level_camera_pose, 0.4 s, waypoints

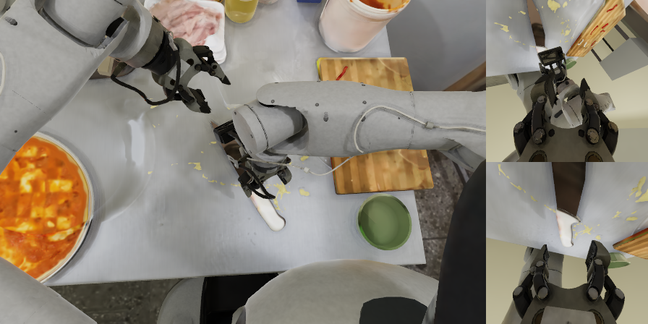R 146 759 158, 12 97 -21, 85 1 52, 76. L 31 591 287, 69 72 -9, 60 -50 62, 43. Camera 831, 13 96 26, 99 -13 0
R536690290512597479585501552076 L508648322569572491560450562043

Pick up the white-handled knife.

R539704286512597479585500552076 L508648322569572491560450562042
